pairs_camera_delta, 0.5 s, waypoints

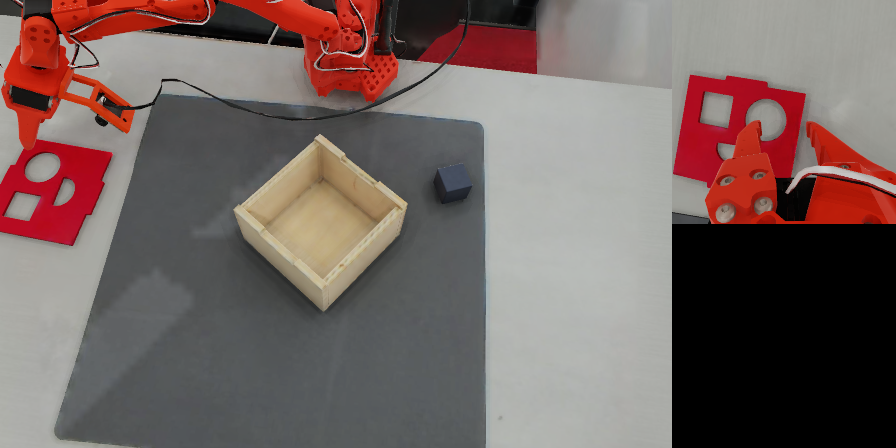R -321 -103 585, -43 47 77, 2 -85 53, 31. Camera 533, 0 -42 -91

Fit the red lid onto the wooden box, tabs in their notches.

position x=-1 y=+12 z=+40 rotation rx=-0.1 ry=-1.8 rz=+1.3 grip=+1
